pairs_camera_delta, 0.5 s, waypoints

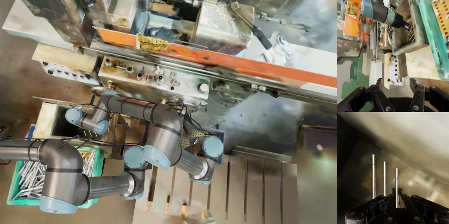R -469 93 1248, -6 26 96, 90 -41 17, 9. L -773 96 965, 28 -63 73, -18 71 68, 70. Camera 1288, 7 -25 -97

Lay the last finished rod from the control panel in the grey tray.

R: position x=-1 y=+2 z=+6 rotation rx=+0.1 ry=-0.2 rz=-0.2 grip=+13 | L: position x=+0 y=+1 z=+0 rotation rx=+0.1 ry=-0.2 rz=-0.4 grip=-1
